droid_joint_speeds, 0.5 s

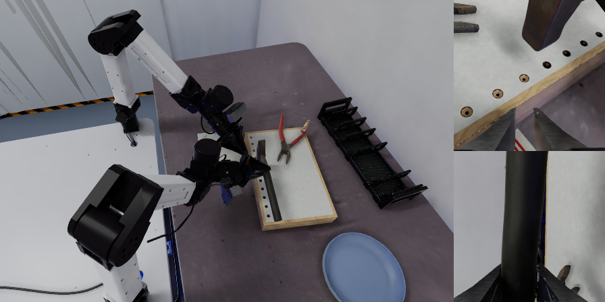R joints 48 106 47 42 52 107, 393 -64 128, 98 -8 -20, -20 8 -98, 21. L joints -28 97 46 15 20 3, 361 44 79, 50 -66 -56, -70 -69 18, 12. Camera 209 -374 719, 13 55 -82, 97 -23 0

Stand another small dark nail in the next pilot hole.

[0.00, 0.00, 0.00, -0.01, 0.00, 0.00, 1.00, 0.00, -0.08, 0.27, -0.79, -0.20, -0.42, 0.86]
